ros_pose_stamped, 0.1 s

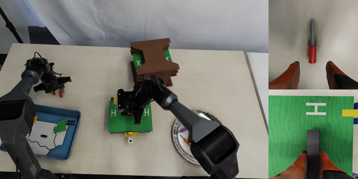R 294 -3 131, -3 33 -94, 100 6 -1, 14. L 414 358 53, 1 0 -100, 39 -92 0, 33. Camera 7 -12 878, 46 -1 -89, 3 -100 2
right_pose: {position: {x: 0.2943, y: -0.0032, z: 0.1311}, orientation: {x: -0.677, y: -0.717, z: -0.111, w: 0.124}}
right_gripper: {position: 0.0136}
left_pose: {position: {x: 0.4141, y: 0.3578, z: 0.0527}, orientation: {x: 0.980, y: 0.198, z: 0.003, w: 0.001}}
left_gripper: {position: 0.0331}

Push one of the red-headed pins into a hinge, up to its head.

right_pose: {position: {x: 0.2955, y: -0.0019, z: 0.1315}, orientation: {x: -0.675, y: -0.718, z: -0.110, w: 0.124}}
right_gripper: {position: 0.0000}
left_pose: {position: {x: 0.4116, y: 0.3587, z: 0.0240}, orientation: {x: 0.980, y: 0.200, z: 0.002, w: 0.001}}
left_gripper: {position: 0.0342}
